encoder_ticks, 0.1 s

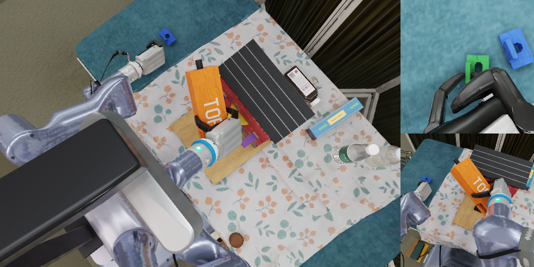R joints 119 -54 26 -113 75 70 -15, 380 40 329, 20 88 -44, 91 -33 -25, 76, tips -36 50 130, -36 141 138, -33 84 80, -50 84 71, -68 90 65. L joints -74 -120 71 -83 166 -88 -149, 397 426 22, 8 43 -90, 94 -33 -8, 8, tips 45 75 126, 49 108 132, 39 83 80, 54 85 69, 70 91 59. Camera 247 -77 1108, 10 12 -99, 78 -62 0
3402,1436,2344,757,2899,2841,1874,76,-36,50,130,-36,141,138,-33,84,80,-50,84,71,-68,90,65,1207,678,2857,1105,3931,1047,350,8,45,75,126,49,108,132,39,83,80,54,85,69,70,91,59

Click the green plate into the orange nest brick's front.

3402,1436,2344,757,2899,2841,1874,30,-35,49,130,-36,141,138,-33,84,80,-50,84,71,-68,90,65,1181,691,2853,1059,3936,1032,335,0,45,75,126,49,109,132,39,83,80,54,85,69,70,91,59
